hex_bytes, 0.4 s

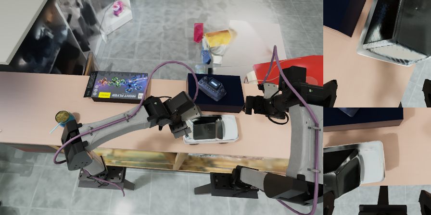R 376 624 309, -5 96 29, 99 9 -12, 89. L 89 688 294, 41 87 27, 32 13 -94, 90. Camera 909, 1 89 46, 100 -1 0

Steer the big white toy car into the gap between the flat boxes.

80289B81C7AF8327C100C94E90095876485595D000
